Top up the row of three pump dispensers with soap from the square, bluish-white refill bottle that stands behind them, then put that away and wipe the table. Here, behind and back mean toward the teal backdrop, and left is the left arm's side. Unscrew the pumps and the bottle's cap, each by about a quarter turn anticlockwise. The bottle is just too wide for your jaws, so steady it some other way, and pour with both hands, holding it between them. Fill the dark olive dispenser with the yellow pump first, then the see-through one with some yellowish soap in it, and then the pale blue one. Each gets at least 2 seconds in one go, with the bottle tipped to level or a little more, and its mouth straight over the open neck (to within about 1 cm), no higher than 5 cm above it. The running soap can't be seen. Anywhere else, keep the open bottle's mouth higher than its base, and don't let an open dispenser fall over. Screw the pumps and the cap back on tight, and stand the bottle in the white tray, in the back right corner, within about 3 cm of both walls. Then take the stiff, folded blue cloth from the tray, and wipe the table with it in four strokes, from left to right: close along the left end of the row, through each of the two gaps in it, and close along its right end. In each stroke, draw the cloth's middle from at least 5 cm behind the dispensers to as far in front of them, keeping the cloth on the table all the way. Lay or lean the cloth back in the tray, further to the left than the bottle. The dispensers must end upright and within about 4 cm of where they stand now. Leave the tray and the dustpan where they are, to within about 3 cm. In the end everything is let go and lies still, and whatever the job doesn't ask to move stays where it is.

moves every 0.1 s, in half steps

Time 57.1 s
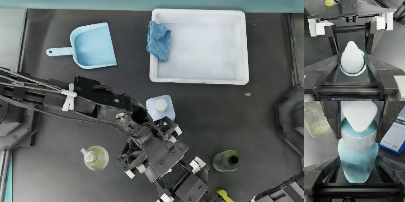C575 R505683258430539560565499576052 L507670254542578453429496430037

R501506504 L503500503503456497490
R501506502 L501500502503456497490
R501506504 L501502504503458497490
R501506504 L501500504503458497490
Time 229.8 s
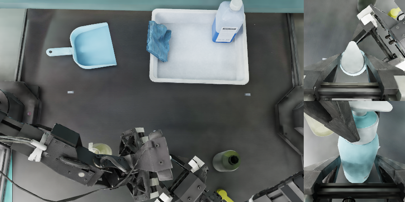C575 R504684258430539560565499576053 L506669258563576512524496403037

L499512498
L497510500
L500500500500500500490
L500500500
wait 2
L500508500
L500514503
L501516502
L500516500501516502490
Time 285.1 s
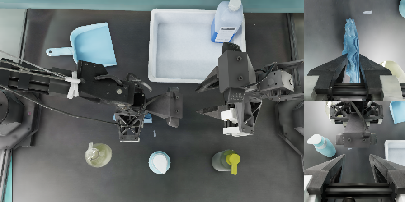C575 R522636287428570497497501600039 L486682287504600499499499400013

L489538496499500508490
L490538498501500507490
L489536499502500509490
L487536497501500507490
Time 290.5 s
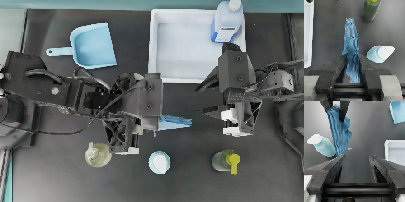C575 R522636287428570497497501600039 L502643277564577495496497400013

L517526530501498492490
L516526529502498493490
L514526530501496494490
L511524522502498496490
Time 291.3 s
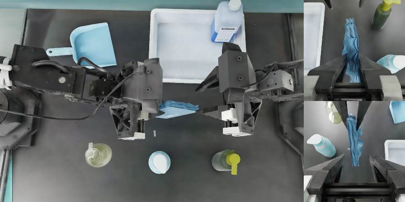C575 R522636287428570497497501600039 L506645284571570497498498400013

L509528514
L506526508
L502526506
L501526502
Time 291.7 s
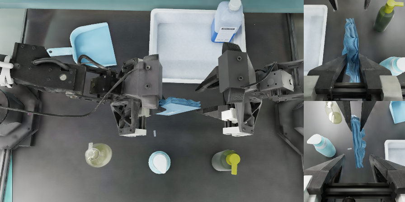C575 R522636287428570497497501600039 L507645286572569498498499400013

L500526500
L500528500
L500528500
L502522499
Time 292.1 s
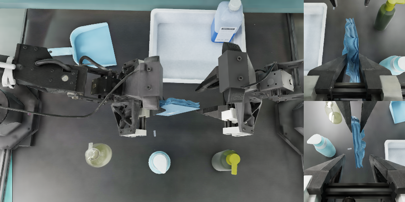C575 R522636287428570497497501600039 L507647286571570498498499400013

L502514499
L502508499
hold
hold
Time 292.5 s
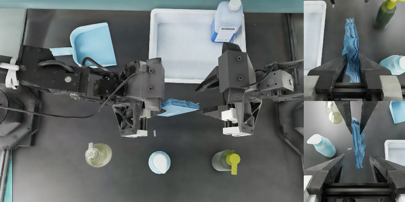C575 R522636287428570497497501600039 L507648286571571498498499400013

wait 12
R486518501503496497500
R467536504505490496500
R457548504506488495500
R457550507506490495500
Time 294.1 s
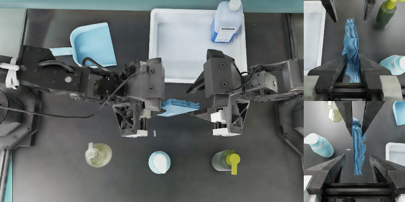C575 R517642287430571496492498600039 L507648286571571498498499400013

R467536504505494496500
R477520503
R486506501
R493502501
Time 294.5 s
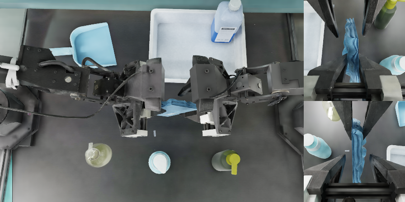C575 R514645287431572495490497599039 L507648286571571498498499400013

R494500499
R496500501
R496498501498500501461
R496498501498500501461
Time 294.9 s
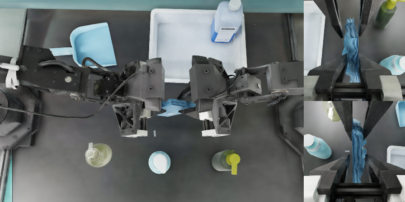C575 R514645287431572495490497599020 L507648286571571498498499400013

R497500503500500500476
R498500501500500500486
R498498501500500500487
R498498501500500500487
L500498500499500498526
L500498500499500498526
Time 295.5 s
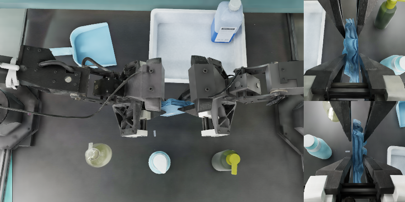C575 R513645287431572495490497599014 L507648286571571498498499400027

L500498500500500500519
hold
hold
hold
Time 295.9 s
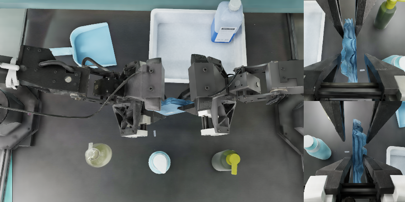C575 R513645288431572495490497599014 L507649286570571498498498400038

hold
L478478502
L459458500
L450444502
R507522496500502490490 L443440500
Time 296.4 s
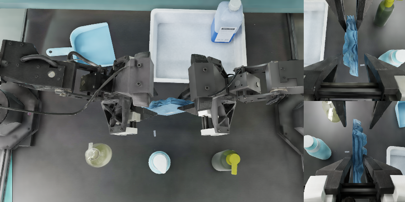C575 R513645288431572495490497599014 L501642286570571498499499400038

R512538496498502478490 L440440500
R515546496498502473490 L445444499
R515546493498500473490 L443444497
R518544493500500472490 L442442496
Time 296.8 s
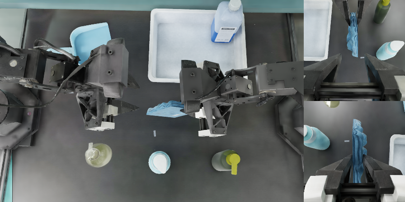C575 R516653288443582496491499600014 L491633287570571499499499400038

R516538492498500473490 L445446493
R519542492499502467490 L468464493
R522550495499504464490 L488480495
R525554495500504462490 L499488496
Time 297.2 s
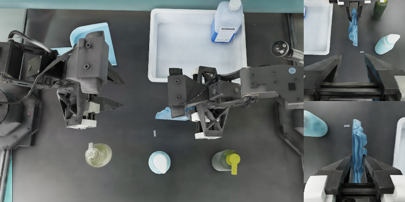C575 R519662288460592496493501600014 L486628287570572498499499400038

R526554494500504459490 L501488494
R526550494500504462490 L502488496
R525544495501504466490 L502488496
R521534494500502472490 L502490496
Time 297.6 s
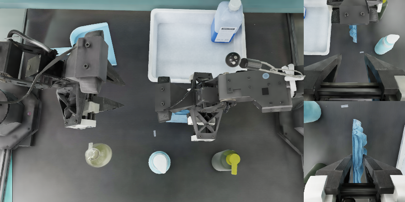C575 R524670287481598497496503600014 L486628287570571498499499400038

R513520494500502482490 L502494496
R512514496500502487490 L500496497
R513516494500502487490
R513516494499502486490
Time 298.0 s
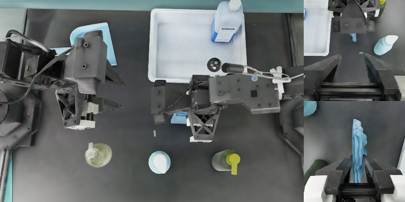C575 R525674287490599497498503600014 L486627286570571498498499400038

R512514496500500487490
R513514494500500487490
R513514494500502487490
R511512494500502490490
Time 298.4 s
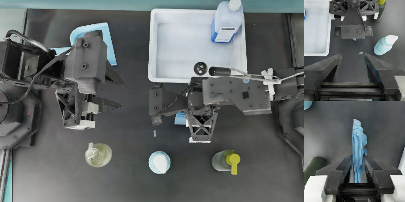C575 R527676287496600496499504600014 L486627286570571498498499400038

R509506495499500493490
R506500495
R503498495
R505498496
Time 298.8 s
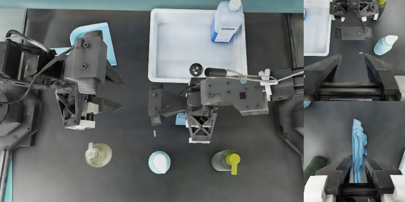C575 R527677287498600496499504600014 L486627286570571498498499400038

R503498495
R505500496
R503500497
R502500499
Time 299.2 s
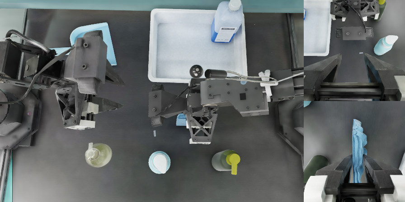C575 R528677286499600496499504600014 L486627286570571498498499400038

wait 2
R499504498
R496510498
R494510499
R493514501
R494518499
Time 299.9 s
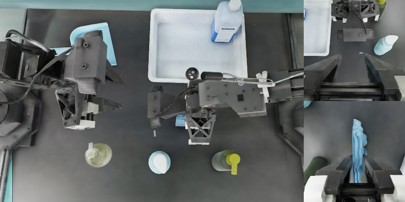C575 R527679286499600496499504600014 L486627286570571498498499400038

R494516502
R498516501
R500518503
R503518500
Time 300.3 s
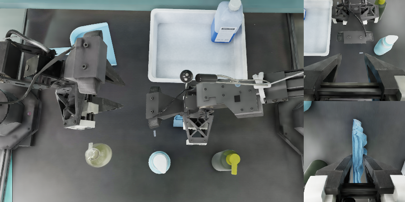C575 R526680286498600496499504600014 L486627286570571498498499400038

R504520502
R506524501
R500500500500500500490
R500500500
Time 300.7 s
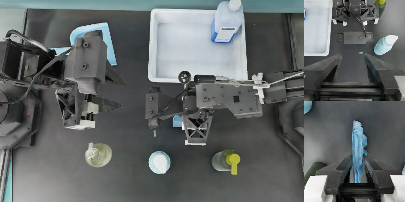C575 R525681286497600496499504600014 L486627286570571498498499400038

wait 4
R507508505500502497490
R515514506501502494490
R511512476
R507512445500498497490
